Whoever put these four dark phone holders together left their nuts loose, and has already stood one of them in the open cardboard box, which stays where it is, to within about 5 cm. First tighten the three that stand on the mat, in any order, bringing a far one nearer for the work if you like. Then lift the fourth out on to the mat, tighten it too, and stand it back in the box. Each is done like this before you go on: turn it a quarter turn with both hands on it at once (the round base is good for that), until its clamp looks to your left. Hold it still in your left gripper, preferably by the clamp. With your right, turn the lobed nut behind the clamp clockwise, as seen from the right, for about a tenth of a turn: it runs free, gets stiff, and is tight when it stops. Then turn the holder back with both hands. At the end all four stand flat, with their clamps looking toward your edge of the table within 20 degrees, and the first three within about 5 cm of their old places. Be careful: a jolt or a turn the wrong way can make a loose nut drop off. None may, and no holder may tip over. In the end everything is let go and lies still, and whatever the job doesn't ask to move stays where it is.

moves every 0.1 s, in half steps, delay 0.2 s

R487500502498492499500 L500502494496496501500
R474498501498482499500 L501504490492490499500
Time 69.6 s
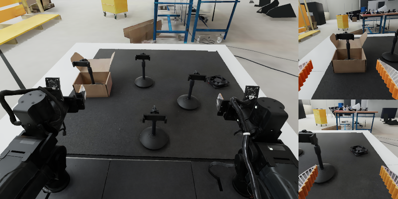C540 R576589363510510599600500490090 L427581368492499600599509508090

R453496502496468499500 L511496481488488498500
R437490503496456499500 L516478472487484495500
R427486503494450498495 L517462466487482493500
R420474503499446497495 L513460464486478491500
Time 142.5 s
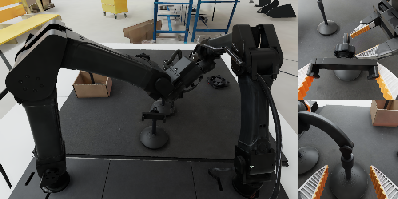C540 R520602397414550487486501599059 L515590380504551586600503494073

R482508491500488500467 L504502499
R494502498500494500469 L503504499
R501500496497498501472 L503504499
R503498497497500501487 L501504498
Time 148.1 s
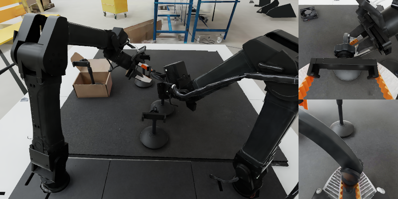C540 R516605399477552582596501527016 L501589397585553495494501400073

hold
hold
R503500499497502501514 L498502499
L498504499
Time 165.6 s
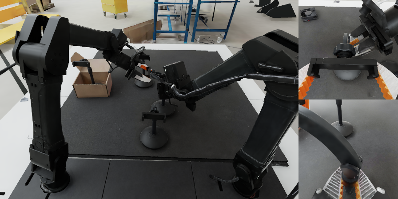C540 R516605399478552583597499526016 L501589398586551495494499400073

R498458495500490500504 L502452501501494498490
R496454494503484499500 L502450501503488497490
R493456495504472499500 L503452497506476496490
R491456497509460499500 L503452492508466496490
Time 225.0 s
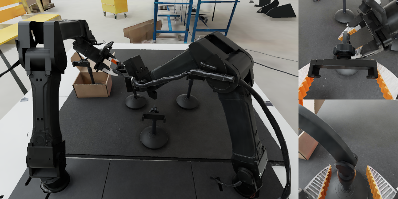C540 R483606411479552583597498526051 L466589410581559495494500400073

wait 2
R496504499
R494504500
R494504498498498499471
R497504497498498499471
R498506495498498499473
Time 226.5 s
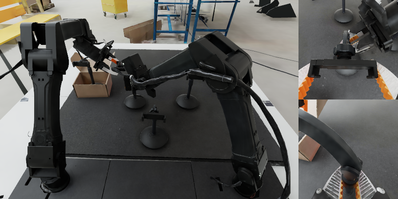C540 R481605412478553582597500526016 L466589411580559493493497400073

R494456494505466498500 L503454499510468497490
R493456491505458498500 L504452495510460497490
R494458487506452500500 L506452496511456498490
R494458487508448501500 L510452497513452498490
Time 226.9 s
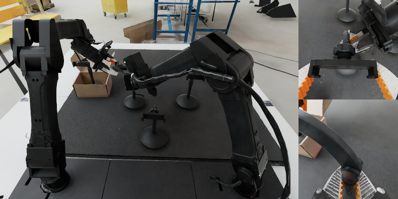C540 R480605411471555579594501534016 L465589409580560500503496400073

R496460488510446501500 L511452498513450498490
R498460489510444501500 L513452498515446499490
R500460489512444502500 L516452497515446499490
R500462487512442502500 L516452497515444499490
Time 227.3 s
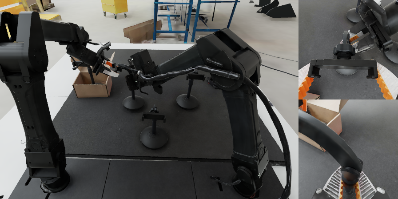C540 R478605410454556569584502554016 L464588405578561517526494404073

R503464486512442502500 L517454495516442497490
R503464486512440502500 L517456495518442498490
R503464486511440504500 L516456497518440498490
R502464488509440503500 L513458498518440498490
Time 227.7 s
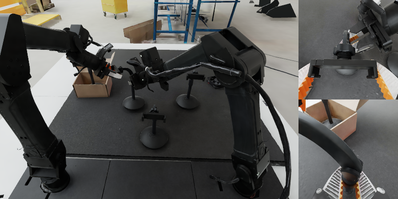C540 R478604409437556554567504574016 L466588401569563536550494414073

R499464491509440503500 L511458500518438498490
R498466493511438506500 L508460501518436498490
R497466490511438506500 L506462500517436500490
R500466489510438508500 L507462498520436499490
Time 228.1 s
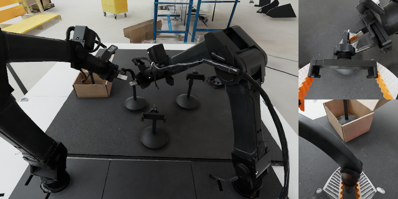C540 R479604407425557535546506588016 L470588397556564552571495430073

R501466485510438508500 L505464498520438499490
R502466484509438510500 L506464496518438498490
R504464482507440511500 L506464494518440496490
R505464480507442511500 L506464494517446495490
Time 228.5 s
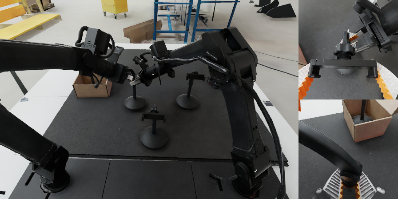C540 R479605408419556514522506597016 L474588395537565566587499452073

R509466480504448512500 L508466494517450495490
R513468481500454511500 L514468497515458495490
R518468481498458512500 L518466498513464494490
R517466483496466511500 L517462500513470494490
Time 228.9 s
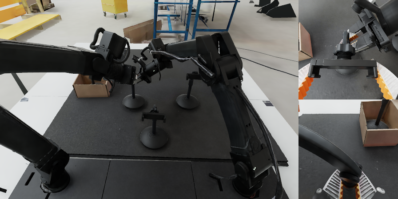C540 R477604408417556495496504600016 L476587393518563575597502476073

R517466483494470511500 L518462496512476496490
R515466486495476513500 L518464496510484495490
R514466490495482513500 L518464496510488495490
R516476491495488513500 L518474496511496493490
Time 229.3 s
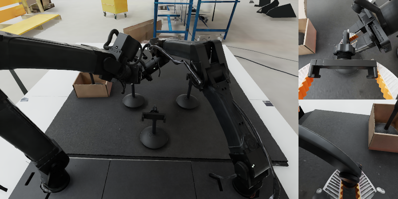C540 R477603408419556482480502598016 L478587394505562578600503492073

R512484496497494514500 L516480497511502493490
R512490496497496514500 L516488497511504493490
R512494496497496514500 L512494496510504495490
R511494498497496514500 L512492496510504495490
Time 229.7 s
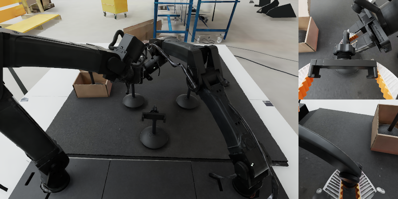C540 R477604408420556478475502597016 L479588393501562578600503496073

R511494498498498512500 L511494498510506495490
R511498498498498512500 L511498498510506495490
R514500497496498511500 L512498496510506495490
R515502495495498507500 L510500495508506496490
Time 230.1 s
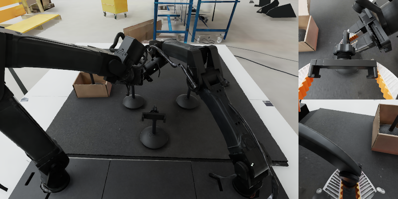C540 R477605408419554478475502597016 L479589393501562579600503497073

R513506492494498504500 L511504493506506496490
R514504490492500504500 L511502493505506498490
R514504490492500504500 L511502493503506497490
R514504490492500504500 L511502493503506497490
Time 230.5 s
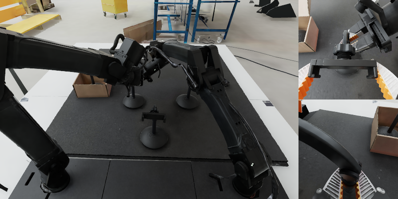C540 R477605408418552478474500597016 L479589394501560580600502497073

R514504490493500502500 L511502493503506497490
R515504488493500502500 L511500493503506497490
R514504490494500500500 L511500493503506497490
R514504490492500499500 L511500493503506497490
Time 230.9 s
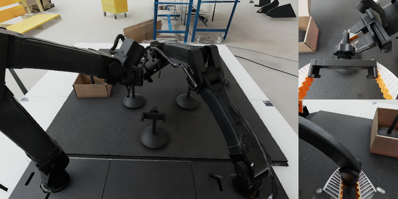C540 R477605408417551478474499597016 L479589394501560580600502497073

R514504490492500499500 L511500493503506497490
R514504490492500499500 L511500493503506497490
R514504490494500500500 L511500493503506497490
R512504491 L511500493503506497490
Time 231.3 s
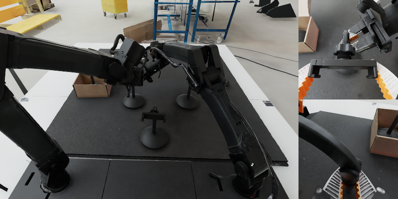C540 R477605408416551478474499597016 L479589394501560580600502497073

R512504491494500498500 L509500493503506497490
R511504493495500496500 L508502494501506496490
R511504493495500496500 L508500494501506496490
R509504493495500496534 L508500494501506496490
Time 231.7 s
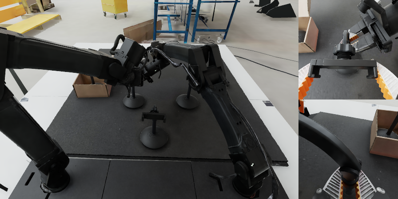C540 R477605408416549478474499597016 L479589393501560580600503497073

R508504494495500496534 L508500494501506496490
R514490503498506499530 L508500494501506496490
R514476509501510503511 L508500494501506496490
R524460511504520506519 L508500494503506497490
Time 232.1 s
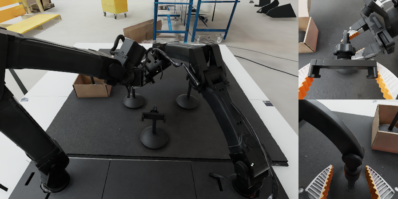C540 R480607408417551478475502597050 L479589393501560580600503497073

R532430522512528508514 L508498496503506497490
R533408527517532511516 L511494500506506496490
R528402534521532512510 L512488502508506494490
R515422529519526511508 L511478500508506494490
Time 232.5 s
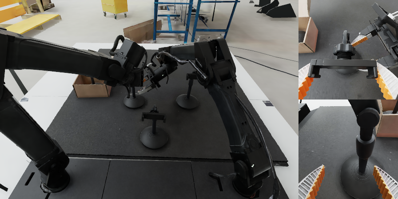C540 R487610405418553481484511598073 L479590393501559581600502497073

R505444521514520509500 L509468499506506494490
R493458521512512508500 L508456496504504495490
R487462519512506508500 L506446494501504496490
R485460518512504508500 L506434494501504496490
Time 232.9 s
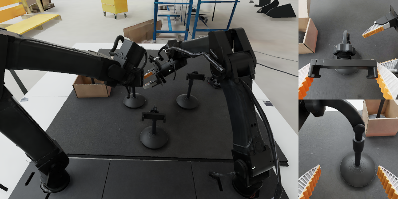C540 R493603406416553493496508600083 L479590393502559581600502496073

R486460516513502507500 L506432496
R486460514513502507500 L505430498506504496490
R486460514512502508500 L508428501509502493490
R486460514512500508500 L508424503512502491490
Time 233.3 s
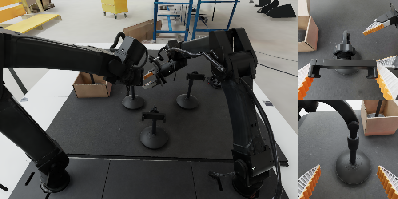C540 R493603406416553494498508600083 L479588392501562578600505495073

R488468510511500506500 L509422505512502490490
R492480506505500504500 L510418508515502488490
R494488504 L512420508515502488490
R497492503 L511422510517500487490
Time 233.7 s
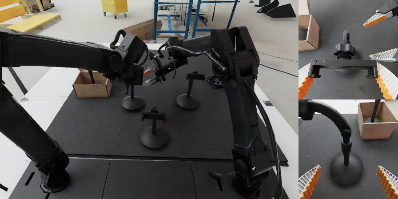C540 R492600408414552497499504600083 L479587391500565576600506494073

R497492501 L512424513520500486490
R497492501 L512424513520500486490
R497494501 L512424513520500486490
L512424513520500486490
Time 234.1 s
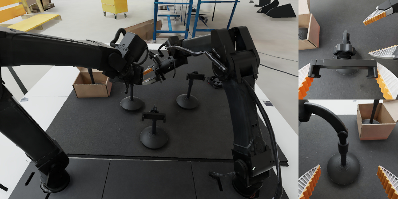C540 R492599409414551498500503600083 L478587391500566575600507494073

L512426515520500486490
R499502496 L511430517521498484490
R499502496 L511440517520498486490
R499502496 L507460515515498488490
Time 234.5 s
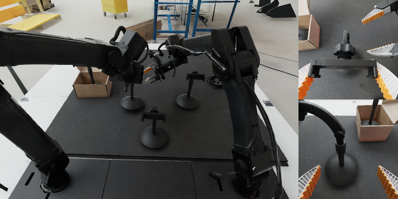C540 R492598409414551499500502600083 L479584391501566575600507493073

R499502497 L506478513511498493490
L504488512508498496490
R499502497 L503492510505496498490
L501494509505496498490
